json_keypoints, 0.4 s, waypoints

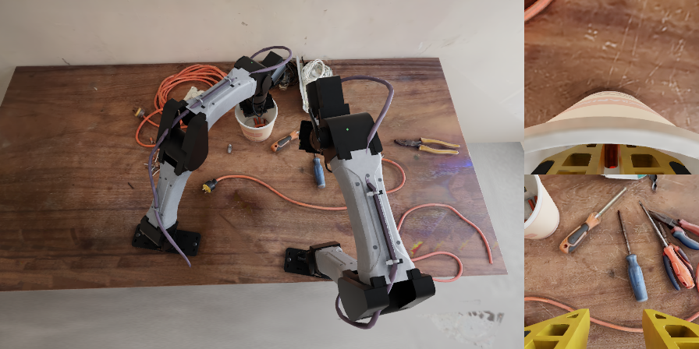R 276 -156 253, 45 -1 -89, 1 -100 1, 33. L 451 34 77, 24 11 -96, 44 -90 1, 7. Camera -46 -70 826, 35 5 -94, 16 -99 0
{"right": {"points": [222.1, -155.4, 360.5, 276.3, -129.6, 253.2, 276.6, -182.6, 253.7]}, "left": {"points": [421.4, 20.9, 192.3, 456.5, 21.9, 76.8, 444.7, 46.2, 76.6]}}

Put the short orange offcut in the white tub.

{"right": {"points": [222.0, -155.5, 360.5, 276.4, -129.2, 253.4, 276.6, -183.3, 253.8]}, "left": {"points": [415.3, 14.4, 174.7, 446.0, 19.1, 58.4, 437.6, 37.2, 58.6]}}
